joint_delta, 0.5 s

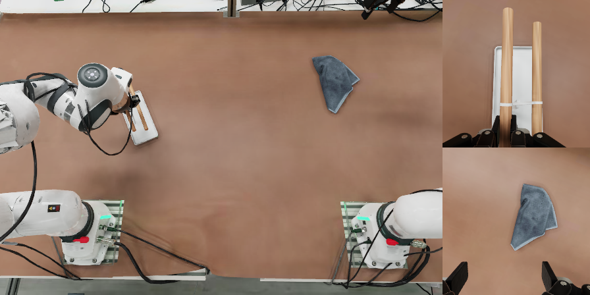R joints 1 4 7 -95 6 99 -13, 573 -419 405, -2 10 -99, 35 -93 -10, 89. L joints 6 -13 -27 -160 12 156 -58, 398 400 132, 23 13 -96, 42 -91 -3, 15. Camera -54 27 1029, 32 2 -95, 1 -100 -1

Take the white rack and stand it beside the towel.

R512475515454532552451500 L380362587553394353698485
